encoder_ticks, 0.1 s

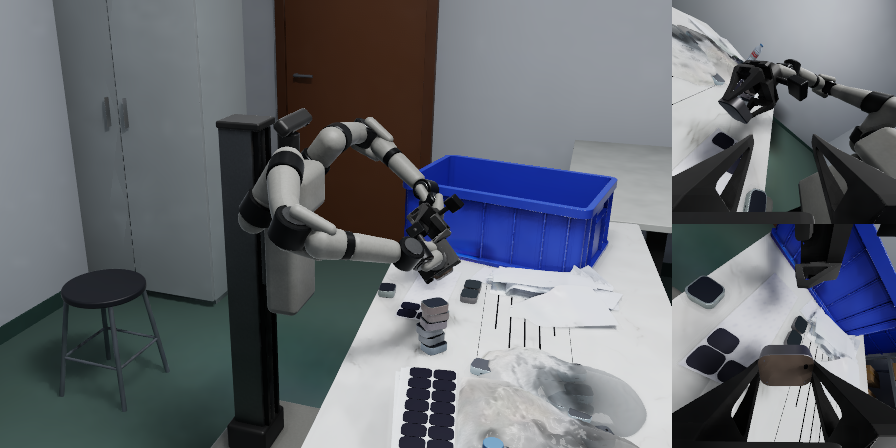R joints -57 58 -64 -108 12 -22 -43, 456 -12 136, 2 80 -60, 74 39 55, 57. L joints -52 81 -67 -118 92 13 -62, 391 80 195, 1 -100 0, -70 -1 71, 71. Torso joints 480. Base. Camera 745 -1684 871, -31 89 -34, 95 33 0
1398,2710,1320,815,2188,1803,1558,57,1458,2970,1291,700,3099,2201,1342,71,480,0,0,2048

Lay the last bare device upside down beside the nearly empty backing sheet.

1462,2756,1326,784,2202,1671,1660,16,1458,2970,1291,700,3099,2201,1342,72,480,0,0,2048
